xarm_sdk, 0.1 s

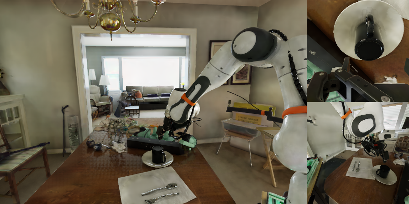R 628 -217 204, 34 -10 -93, 25 97 -1, 88. Camera 127 535 605, 61 -77 -18, -79 -62 0
arm.set_servo_cartesian([627.7, -217.2, 203.5, -179.5, 20.9, 166.0])
arm.set_gripper_position(850)

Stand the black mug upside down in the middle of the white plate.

arm.set_servo_cartesian([615.5, -212.2, 203.5, -180.3, 19.6, 166.3])
